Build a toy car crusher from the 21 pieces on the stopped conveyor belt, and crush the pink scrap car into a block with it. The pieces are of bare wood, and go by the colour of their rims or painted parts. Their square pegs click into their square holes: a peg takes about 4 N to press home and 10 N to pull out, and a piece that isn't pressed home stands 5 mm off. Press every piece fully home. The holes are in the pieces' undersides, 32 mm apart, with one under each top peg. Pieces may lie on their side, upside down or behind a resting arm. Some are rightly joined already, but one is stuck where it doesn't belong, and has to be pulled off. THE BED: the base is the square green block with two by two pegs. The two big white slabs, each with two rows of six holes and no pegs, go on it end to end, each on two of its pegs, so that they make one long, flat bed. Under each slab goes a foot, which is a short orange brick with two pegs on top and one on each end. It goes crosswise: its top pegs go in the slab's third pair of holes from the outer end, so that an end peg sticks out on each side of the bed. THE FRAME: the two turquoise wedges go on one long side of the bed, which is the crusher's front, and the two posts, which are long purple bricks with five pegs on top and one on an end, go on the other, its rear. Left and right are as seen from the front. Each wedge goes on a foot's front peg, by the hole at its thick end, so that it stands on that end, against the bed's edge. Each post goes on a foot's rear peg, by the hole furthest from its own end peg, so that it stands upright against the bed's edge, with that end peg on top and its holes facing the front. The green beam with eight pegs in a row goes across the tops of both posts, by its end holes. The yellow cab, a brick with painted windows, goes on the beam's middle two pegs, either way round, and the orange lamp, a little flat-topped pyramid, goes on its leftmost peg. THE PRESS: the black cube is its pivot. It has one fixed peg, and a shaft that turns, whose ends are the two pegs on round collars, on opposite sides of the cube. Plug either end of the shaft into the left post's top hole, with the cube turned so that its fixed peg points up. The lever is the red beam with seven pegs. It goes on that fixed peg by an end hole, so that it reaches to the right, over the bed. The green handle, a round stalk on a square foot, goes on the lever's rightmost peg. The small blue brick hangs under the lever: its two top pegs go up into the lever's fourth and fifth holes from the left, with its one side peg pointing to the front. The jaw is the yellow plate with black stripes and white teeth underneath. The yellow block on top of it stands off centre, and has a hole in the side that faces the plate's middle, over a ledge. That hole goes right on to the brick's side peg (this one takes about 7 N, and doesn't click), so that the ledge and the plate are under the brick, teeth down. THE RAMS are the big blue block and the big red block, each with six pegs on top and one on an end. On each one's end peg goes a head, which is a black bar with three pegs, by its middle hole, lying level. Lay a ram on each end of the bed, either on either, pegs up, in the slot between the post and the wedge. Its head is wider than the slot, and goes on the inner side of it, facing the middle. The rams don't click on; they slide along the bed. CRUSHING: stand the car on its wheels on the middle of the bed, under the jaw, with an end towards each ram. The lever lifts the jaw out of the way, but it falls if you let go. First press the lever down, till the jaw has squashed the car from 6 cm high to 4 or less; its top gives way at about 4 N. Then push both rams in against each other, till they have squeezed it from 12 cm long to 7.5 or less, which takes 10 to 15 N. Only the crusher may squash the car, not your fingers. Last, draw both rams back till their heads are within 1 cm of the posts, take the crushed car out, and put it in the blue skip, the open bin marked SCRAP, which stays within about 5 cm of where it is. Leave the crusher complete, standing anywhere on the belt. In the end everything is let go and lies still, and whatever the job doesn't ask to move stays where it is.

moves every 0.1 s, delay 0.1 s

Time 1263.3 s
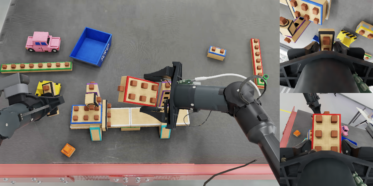C563 R506653329413541528511462592064 L442675335523574563408538489031

R493508484494497505490 L539482489503504487490
R493510482493497505490 L539482488502504486490
R493510482493497505490 L538482487502504486490
R492513481492497504490 L537483484501504486490
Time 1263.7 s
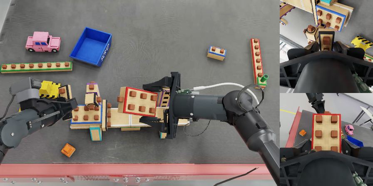C563 R506657323412542524510466593064 L456670330536569563413549496031

R492516480491497504490 L536484482500504486490
R493518480490497504490 L535484481499504486490
R494520479489498503490 L534486478498505486490
R494522478488498503490 L534487476497505485490
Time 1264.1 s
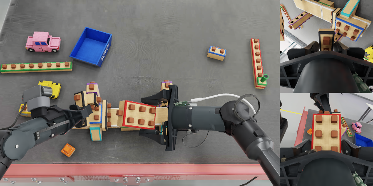C563 R506663316412544520507472596064 L468666323549564559420560502031

R494523478487497503490 L532488475497505486490
R495524478486497503490 L529491475495505487490
R495523480486497503490 L525494476494504488490
R495520481487498503490 L522497479494503489490
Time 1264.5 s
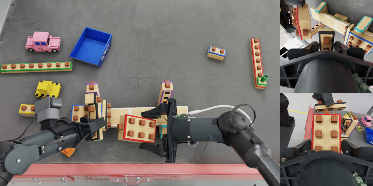C563 R506671310413548514506481598064 L478663313561559553428569506031

R495517484488498503490 L518498483495502491490
R494510489490498504490 L512497493496500494490
R494508491491498504490 L509500496496500495490
R494509491490498504490 L508502496496500496490
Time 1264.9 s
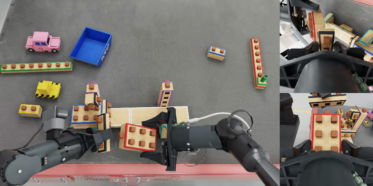C563 R507676306414550511505487599064 L482664306567557548433574506031

R495511490490498503490 L508504495496500496490
R495510490490498503490 L507503496496500497490
R494510490490498503490 L506503497496499497490
R494510491490497503490 L506502498497499497490
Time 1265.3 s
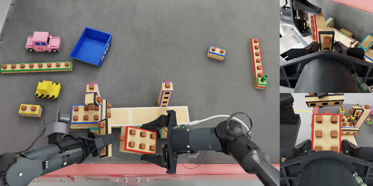C563 R507678304415551510505489599064 L484665303569557545434575505031

R494510490489497504490 L507503497496500497490
R494509491489498504490 L506503499497499497490
R494507491491498504490 L506501501498499497490
R494504493492498504490 L505499503498499497490
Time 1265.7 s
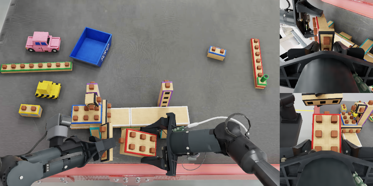C563 R507681303415552508505492600064 L485667300570558542435576504031

R494503494492498504490 L504498504498498497490
R494502494492498504490 L504498505
R494502494492497504490 L504499505
R494502494492498504490 L504499505
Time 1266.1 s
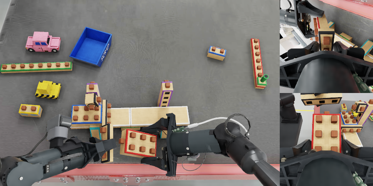C563 R507681303415552509505493600064 L485667300570557542436577504031

R494502494492498504490 L504499505
R494502494492498504490 L504499505
R494502494492497504490 L503499505
R494502494492497504490 L503499506
R493501494492498504490 L503499505
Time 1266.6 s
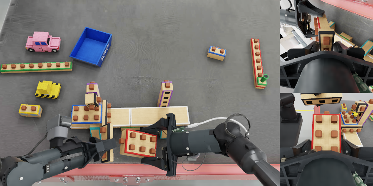C563 R507681303415552508506493600064 L485666300571557542436577503031

R494501494493498504490 L503500505
R494501494493497504490 L503500505
R496501496495498503490 L502500504
R498501498498499502490 L502500504499499499490
R497501498497499502490 L502500504
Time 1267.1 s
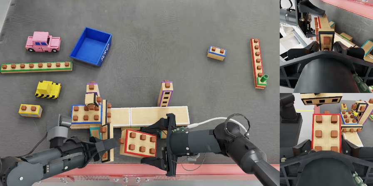C563 R507681303415553509506493600064 L485666300571557542436577503031

R496500496496499502490 L502500504
R496500494495498503490 L502500504
R495500493495497503490 L502500504
R495501493494497503490 L502500504
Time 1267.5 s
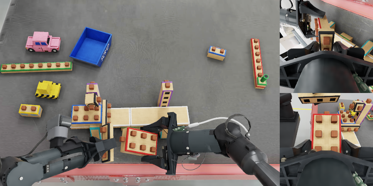C563 R508681304416553511507490599064 L485666300571556542437577503031

R495501493494497503490 L502501503
R495501493494497504490 L502501504
R495501493494497504490 L502501504
R495500493494497504490 L502501503
R494500493494497504490 L502501504
R494501493494497504490 L502501504
R495501493494498504490 L501501503
R495500493494498504490 L502501503
R495500494494498504490 L502501503
R494500494494498504490 L502501503
R494500494494498504490 L502501503
R495500494494498504490 L502501503
R494500494494497504490 L501501503
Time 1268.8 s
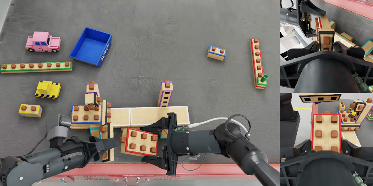C563 R508682304416554511507490599064 L485666301571556543437578503031

R494500494494497504490 L501501502
R494500494494498504490 L501501502
R494500494494498504490 L501501502
R494500494494497504490 L501501502
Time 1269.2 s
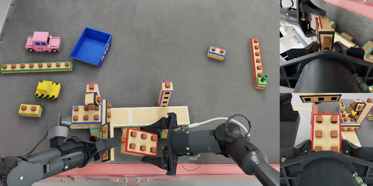C563 R508682304416554511507490599064 L485666301571556543437578502031

R494500494494497504490 L501501502
R494500494494497504490 L501501502
R494500494494497504490 L501501502
R494500493494497504490 L501501502
R495500494495498504490 L501501502
R496499496496499503490 L501501502
R497500497496499502490 L501500502
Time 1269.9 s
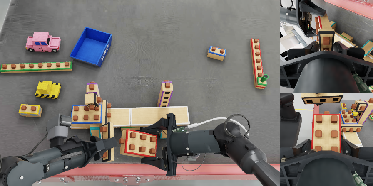C563 R507681303416553509506492600064 L485666301571556543437578502031

R497500497496499502490
R497500497496499502490
R497500497497499502490 L500498501
R497500497497499502490 L500498501
R497500497497499502490
R497500497497499502490
R497500497497499502490
R498500497497499502490
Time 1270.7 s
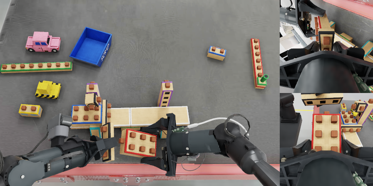C563 R507681303415552509506493600064 L485667301571557542437578502031

R498500498
hold
hold
hold
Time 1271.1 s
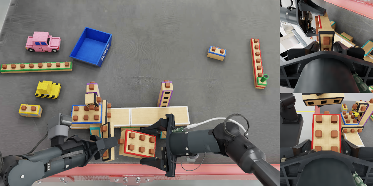C563 R507681302415552507505495600064 L485666301571556543437578502031

hold
L503502500501501500490
R500500500 L505504500502502499490
L509506500503502499490
L511509498503503499490
L510510497502503499490
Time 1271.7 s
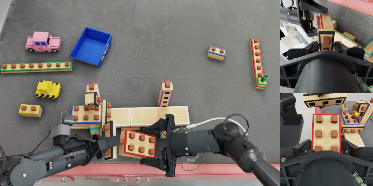C563 R507681302414551507505495600064 L487666302572554543438578505031

L508509497
L507508496
R499499500 L506508495
R498497500500500501490 L504509494499502501490
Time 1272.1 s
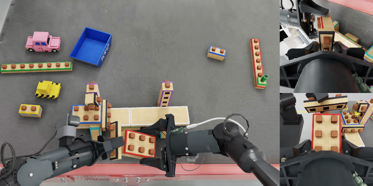C563 R507681302414551507505495600064 L490668302574552543439579508031

R498495500500500502490 L503509493498502501490
R497494499500499502490 L501510494498502502490
R497493498500499503490 L499512495498502503490
R496491496500498504490 L498514496498502503490
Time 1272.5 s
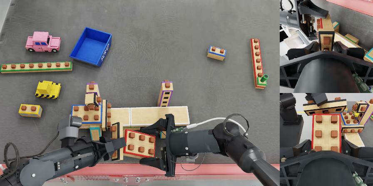C563 R506681302414551507506496600064 L491669302574552543439579508031

R495489494500497504490 L497516497499502504490
R494490491499495504490 L497514499499501503490
R493490488499494504490 L497512502499500503490
R494491485500493503490 L497509503499499502490
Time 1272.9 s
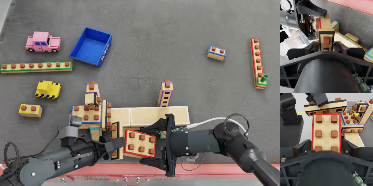C563 R507681302414551507506496600064 L491669303574552544439579509031

R494493483500491503490 L498507504500498501490
R494493483500491503490 L498506503
R494493486501493502490 L498506501500499501490
R494494489501494502490 L498506499499500502490
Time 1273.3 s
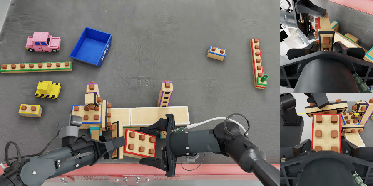C563 R507681302414550507506497600064 L491670303574552544439579508031

R495495491501495502490 L499506498
R496496494501496501490 L500506496498501501490
R497496496501497501490 L500506495
R497496496501497501490 L500506496
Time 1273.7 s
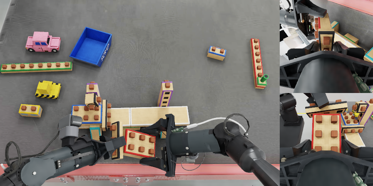C563 R507681302414550506506497600064 L491670303574552544440579508031

R497496495501497501490 L500506496499502502490
R497496495501497501490 L500506496
R497496495501497501490 L500506496
R497496496501497501490 L500506496
R497496495501497501490 L500506496
R497496495501497501490 L500505496
R497496496 L500505496
R497496496 L500505496
R497496496 L500505496
R497496496 L500505496
R497496496 L500505496
R497496496 L500504496
R497496496 L500504497
R497496496 L500504497
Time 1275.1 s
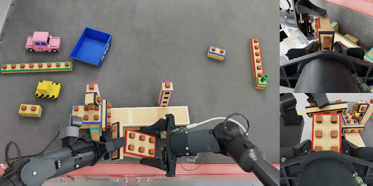C563 R507681302414551506505496600064 L491670303574552543439579508031

R497496497 L500503498
R497496497 L500503498
R497497497 L500503498
R497497497 L500503498
R497496497 L500503498
R497497497 L500503498
R497497497 L500503498
R497496497 L500503498
R497497497 L500503498
R497496497 L500503498
R497496497 L500502498
R497496497 L500502499
R497496497 L500502499
R497496497 L500502499
R497496497 L500502499
R497496497 L500502499
R498496498 L500502499
R498497498 L500502499
R497496495 L499502501500500499490
R496496493500497502490 L498501504
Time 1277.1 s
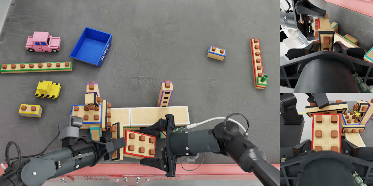C563 R507681302414551506505496600064 L491670303574553543439579508031

R496496494500498502490 L499502502498501498490
R497495496 L500502500496501497490
R497495497 L501502499497503496490
R498495499500500502490 L502501498498505495490
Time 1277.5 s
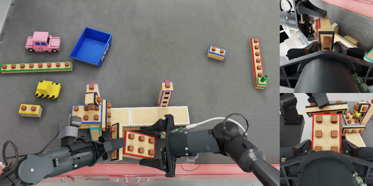C563 R506681302414551506504496600064 L491670302576551540442581507031

R499496500 L503501498497505495490
R499496500 L503501497495505496490
R499496501500501502490 L504501496496507496490
R499496502 L504501494497508495490
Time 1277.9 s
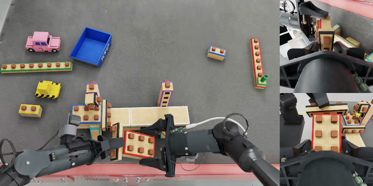C563 R506681302414551506504496600064 L491670302579549537445583508031

R500496504500502502490 L504501494496507495490
R500496504500502502490 L504501494495506496490
R500496502 L504501495496504497490
R499496501 L504501496497503498490
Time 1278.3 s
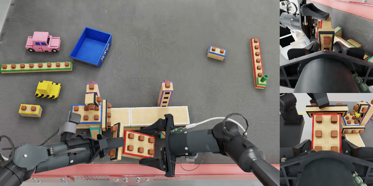C563 R506681302414551506504496600064 L491671302582547533448585509031

R497492501499501504490 L507504493497504498490
R495487500499501506490 L510506490496505498490
R491480498498500509490 L511508485495507499490
R487472496498499512490 L512510480493509499490
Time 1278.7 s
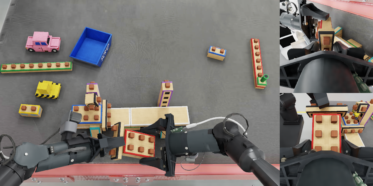C563 R506681302414551507505496600064 L492671303582546533448585509031

R486470495498499513490 L513508476492510498490
R485468494498498514490 L514506472492512498490
R485466499498500515490 L513510469492513499490
R487464504498502515490 L511513467492514500490
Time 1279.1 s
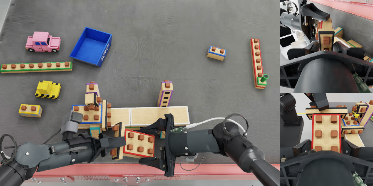C563 R506681302414550507505496600064 L492671303583546532449586508031

R486462498498500515490 L509515473492512501490
R484460493498497516490 L508517477493510502490
R484464489497495515490 L508514480494509501490
R485467485497494514490 L509510482494508500490
R490478492498497509490 L508507485495506500490
R495487498499499505490 L507505487496505499490
R495487498499500505490 L507505487496505499490
R498494499499500502490 L505503492497504499490
R501500500499500499490 L504501495498502499490
R504504501499501497490 L503500498499501498490
R505506501500501496490 L502499499499500498490
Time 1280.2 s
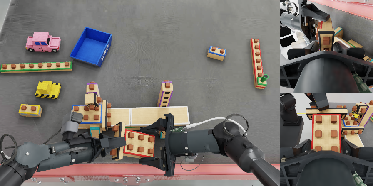C563 R506681302414550507505495600064 L492671303583546532449586508031

R506508502500501496490 L502498501
R507510502501501495490 L501496502500499498490
R508512503501501494490 L501495502
R509513503501501494490 L500494503501499498490
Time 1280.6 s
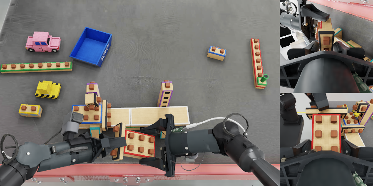C563 R506681302414551506505496600064 L492672303583547532449586508031

R508512503502501494490 L500495503
R508511503502501494490 L500495503
R506509503501501496490 L501496502
R505506502501501497490 L502497500500500498490
R504505502501501497490 L502497500
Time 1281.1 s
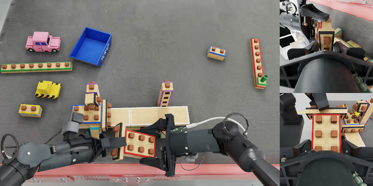C563 R506681302415552506505496600063 L492672303583547532449586507031

R505506502501501497490 L501497500
R505506502501501497490 L501497500
R505506502501501497490 L502497500
R505506502501501497490 L502497500
R505506502501501497490 L501497500
R504506502 L501496500
R504505502 L501496500
R504505502 L501496500
R504505502 L501496500
R504505502 L501496500
R504505502 L501496500
R504505502 L501497500
R503504502 L501497500
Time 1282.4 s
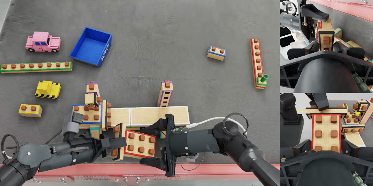C563 R507682302415552506505496600063 L493672303583546532449586507031

R503504502 L501497501
R503504502 L500496501
R503503502 L500496501
R503503502 L500496501
R503503502 L500496501
R503503502 L500496501
R503503502 L500496501
R502503502 L500496501
R502503501 L500496501
R502503501 L500496501
R502503502 L500496501
R502503502 L500496501
R502503501 L500496501
R502503501 L500496501500500499524
R502503501 L500497501500500500524
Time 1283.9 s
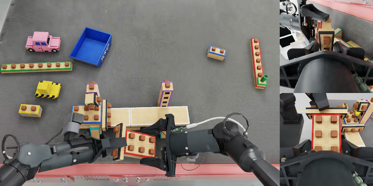C563 R507682302415552506505496600063 L493672303583546532449586507033

R502503502 L501497501500500499519
R501501503499503501490 L501497499
R500499504499503501490 L502497498
R500499504499503501490 L502496498
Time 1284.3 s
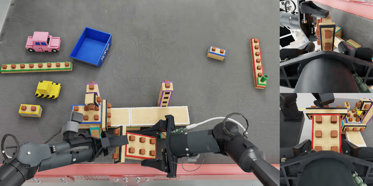C563 R507683301416554505502494600063 L492672304582547533448585508053

R500499504498504501490 L502496498
R500499505498504501490 L502496498
R500499505498504501490 L502496498
R500499505498504501490 L502496498
R500499505498504501490 L502497498
R500499505498504501490 L502497498
R500499504499503501490 L501498497
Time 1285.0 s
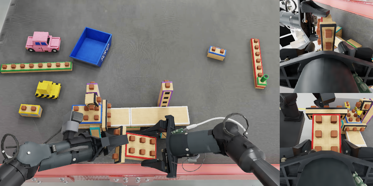C563 R507683301416554505503494600063 L492672304582546533449585508053

R500499504 L501498497
R500499503 L501499497
R500499502 L501499497
L501499497
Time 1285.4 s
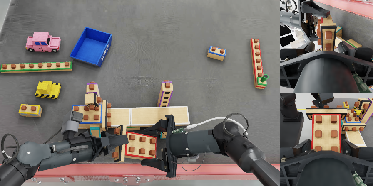C563 R507683302416554506504495600063 L492672304582546533449586508053

L501499497
L501499497
L501499497
L501499498
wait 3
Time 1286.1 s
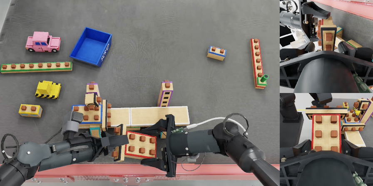C563 R507682302416553507505495600063 L492672304583546532449586507053

hold
L498498498
R500501501 L495497498
R502500502500500499490 L490494497
R503499503501499498490 L486492496
R504499504 L485492497503499501500
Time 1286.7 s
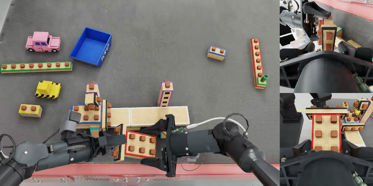C563 R507682302416553507505495600063 L491671303583545532450587506053

R505498504502498497490 L484493499505497502500
R505497504502498497490 L485496508510493503500
R505497503501497497490 L485501516514489504500
R507497504502497496490 L484505523518486507500
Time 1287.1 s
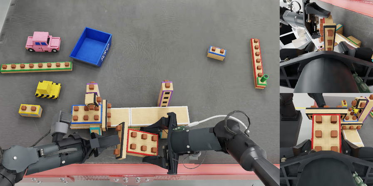C563 R509682304417555507505494600063 L487668303582544537449586510053

R508498505502497495490 L482506526520485508500
R509499506502497494490 L481505526520486510500
R510499507502497494490 L481506525520487513500
R511499508502498494490 L481507523520489515500
